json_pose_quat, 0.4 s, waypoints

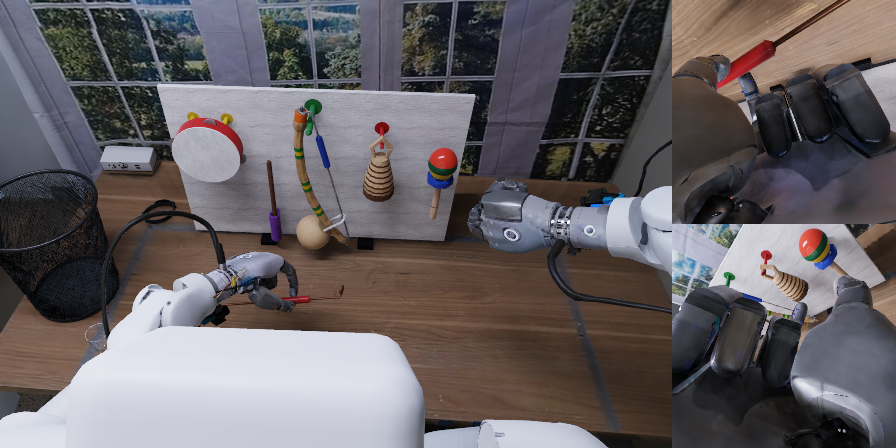R 466 -298 381, 94 -9 -32, -8 -100 5, 36, tips -47 -145 227, -43 -190 227, -17 -149 123, 4 -150 118, 19 -160 112. L 457 45 140, -1 -38 -93, 100 0 -1, 10, tips -63 150 220, -64 170 221, -34 144 125, -13 145 122, 3 152 114. Camera -144 -37 954, 71 0 -71, 0 -100 0
{"right": {"position": [0.466, -0.298, 0.381], "rotation": [0.044, 0.812, -0.017, 0.582], "gripper": 0.036, "thumb": [-0.047, -0.145, 0.227], "index": [-0.043, -0.190, 0.227], "middle": [-0.017, -0.149, 0.123], "ring": [0.004, -0.150, 0.118], "little": [0.019, -0.160, 0.112]}, "left": {"position": [0.457, 0.045, 0.140], "rotation": [0.133, 0.692, 0.695, -0.140], "gripper": 0.010, "thumb": [-0.063, 0.150, 0.220], "index": [-0.064, 0.170, 0.221], "middle": [-0.034, 0.144, 0.125], "ring": [-0.013, 0.145, 0.122], "little": [0.003, 0.152, 0.114]}}

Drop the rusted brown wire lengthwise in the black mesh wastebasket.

{"right": {"gripper": 0.038, "thumb": [-0.047, -0.146, 0.227], "index": [-0.042, -0.189, 0.227]}, "left": {"position": [0.497, 0.089, 0.287], "rotation": [0.257, 0.632, 0.715, -0.153], "gripper": 0.000, "thumb": [-0.064, 0.150, 0.220], "little": [0.003, 0.153, 0.113]}}
